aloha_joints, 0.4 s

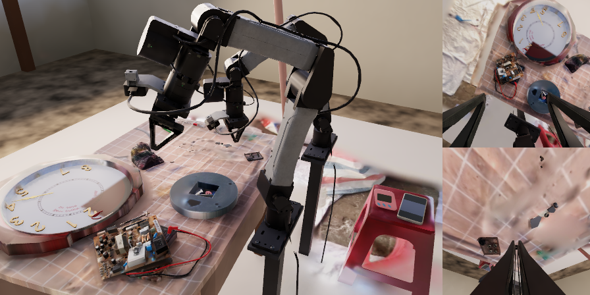R joints 33 102 69 -60 0 -10, 258 -66 49, -3 -2 -100, 67 -74 0, 7. L joints 41 77 97 -84 6 11, 222 394 296, 41 20 -89, 47 -88 2, 98. Camera -200 939 644, 39 -77 -50, -89 -45 -1
[0.708, 1.338, 1.696, -1.465, 0.111, 0.186, 1.00, 0.567, 1.780, 1.213, -1.041, 0.002, -0.173, 0.07]

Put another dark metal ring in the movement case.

[0.708, 1.338, 1.696, -1.465, 0.111, 0.186, 1.00, 0.668, 1.619, 1.076, -1.034, 0.000, 0.347, 0.04]
